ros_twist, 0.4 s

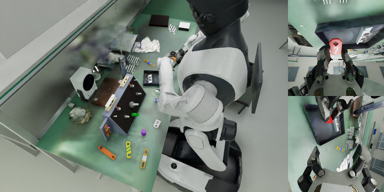R 281 -379 139, 58 54 -61, 68 9 73, 111. L 283 -275 81, 10 -43 -89, 97 25 -1, 33. Camera 48 628 995, 26 -56 -79, -91 -41 0

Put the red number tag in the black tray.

right_twist: {linear: {x: 0.000, y: 0.000, z: 0.000}, angular: {x: 0.00, y: 0.00, z: 0.00}}
right_gripper: {position: 0.111}
left_twist: {linear: {x: -0.001, y: -0.008, z: -0.011}, angular: {x: 0.01, y: 0.03, z: 0.04}}
left_gripper: {position: 0.000}
